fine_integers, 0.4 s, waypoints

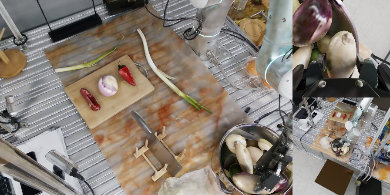R 226 626 131, 51 30 -81, 61 54 58, 58. Camera 623 546 990, -24 -39 -89, -88 48 2
22559,62595,13143,11454,24383,7297,5841

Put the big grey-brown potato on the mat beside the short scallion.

22503,62541,21377,11439,24407,7370,1850
